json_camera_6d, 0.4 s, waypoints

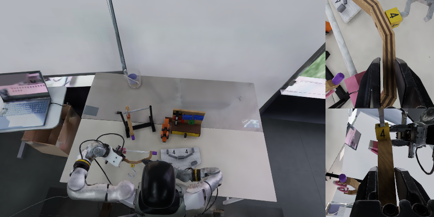R -96 267 993, -94 -33 9, -3 -18 -98, 18. L -203 256 989, 58 43 70, -48 87 -13, 14. Camera 1136, 0 -51 -86
{"right": {"position": [-0.096, 0.267, 0.993], "rotation": [-0.339, 0.927, -0.160, -0.031, -0.180, -0.983], "gripper": 0.018}, "left": {"position": [-0.203, 0.256, 0.989], "rotation": [0.658, 0.261, -0.706, -0.484, 0.865, -0.131], "gripper": 0.014}}

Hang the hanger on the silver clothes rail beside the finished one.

{"right": {"position": [-0.096, 0.266, 0.991], "rotation": [-0.342, 0.927, -0.154, -0.020, -0.171, -0.985], "gripper": 0.000}, "left": {"position": [-0.204, 0.256, 0.989], "rotation": [0.657, 0.262, -0.707, -0.484, 0.865, -0.129], "gripper": 0.032}}
